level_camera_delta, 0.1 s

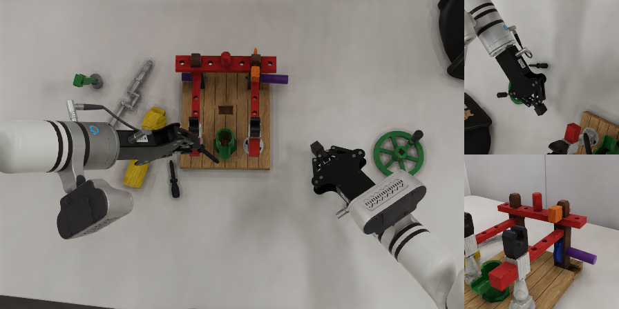R 132 966 285, -50 44 75, 83 0 56, 0. L -60 843 256, 67 71 22, -69 71 -18, 11. Camera 1018, 0 96 28, 100 0 0

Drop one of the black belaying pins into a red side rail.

R500500500500500500500 L518489520518521507489
